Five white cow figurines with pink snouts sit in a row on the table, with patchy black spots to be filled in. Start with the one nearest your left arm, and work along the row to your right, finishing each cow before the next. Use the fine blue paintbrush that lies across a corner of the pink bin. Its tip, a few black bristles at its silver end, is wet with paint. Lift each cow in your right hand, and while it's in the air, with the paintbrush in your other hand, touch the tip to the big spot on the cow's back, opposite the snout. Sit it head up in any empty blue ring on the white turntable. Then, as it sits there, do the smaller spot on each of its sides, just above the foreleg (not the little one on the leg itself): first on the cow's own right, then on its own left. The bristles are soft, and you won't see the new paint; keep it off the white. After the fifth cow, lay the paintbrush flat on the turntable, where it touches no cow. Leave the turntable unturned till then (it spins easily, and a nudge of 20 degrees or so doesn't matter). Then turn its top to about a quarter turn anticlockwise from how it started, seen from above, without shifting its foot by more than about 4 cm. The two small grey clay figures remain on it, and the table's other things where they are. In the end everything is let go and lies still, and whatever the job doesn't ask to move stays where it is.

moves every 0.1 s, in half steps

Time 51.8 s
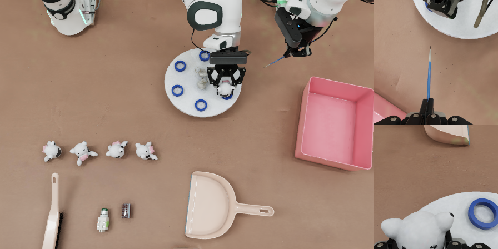C570 R533739366500575434400502502052e436641461 L582706385489599496468500595003e649600484

R524500500494494498490 L497498493
R513496499 L496496495
R504492498 L497498498
R497490498
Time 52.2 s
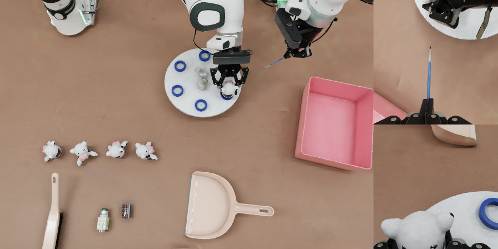C570 R536740367502574433400502499052e437644461 L582706385489599496468500595003e648599484

R495492497
R494494498
R493494500
R494496501
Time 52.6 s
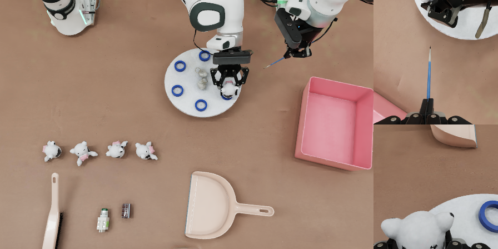C570 R536740366502573432400502499052e437644461 L582706384489599496468500595003e648599484

R495498504
R494498506
R496498507
R496498507
R494498506
R494498506
R494500506
R495500504
